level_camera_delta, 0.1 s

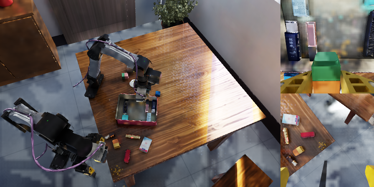R -178 774 202, 44 89 -11, -25 1 -97, 93. L 5 975 621, -2 99 -14, -100 -1 8, 31. Camera 1084, -1 84 54, 100 1 0

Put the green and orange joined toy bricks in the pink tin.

R500500500 L498505496498501500495
